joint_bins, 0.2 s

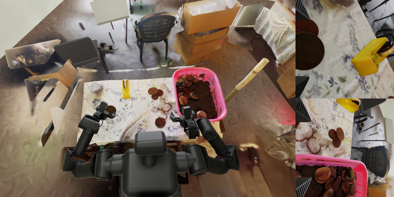R joints 8 -48 -25 -155 -127 60 -77, 369 -233 258, 77 13 -62, 17 -99 1, 108. L joints -3 50 0 -125 28 70 -15, 498 315 68, 63 -15 -76, -47 -85 -22, 108. Camera -116 12 1350, 48 -2 -88, -5 -100 0

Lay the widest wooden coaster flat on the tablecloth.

128 128 128 128 128 128 128 255 114 134 115 139 126 127 122 255
